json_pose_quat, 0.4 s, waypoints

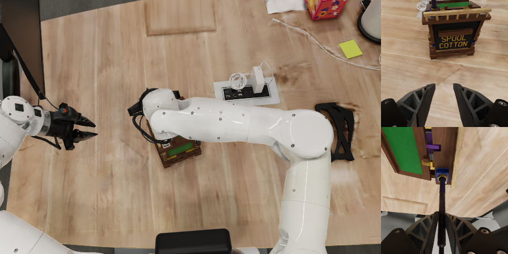R 518 98 279, 61 20 -77, -31 95 0, 9. L 459 290 190, 13 -63 -76, -98 -20 0, 26. Camera 16 -1 1169, 40 -2 -91, -7 -100 -1
{"right": {"position": [0.518, 0.098, 0.279], "rotation": [0.336, -0.148, 0.928, 0.053], "gripper": 0.009}, "left": {"position": [0.459, 0.290, 0.190], "rotation": [0.216, 0.729, -0.592, 0.267], "gripper": 0.026}}

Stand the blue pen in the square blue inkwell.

{"right": {"position": [0.518, 0.097, 0.265], "rotation": [0.336, -0.143, 0.930, 0.051], "gripper": 0.000}}
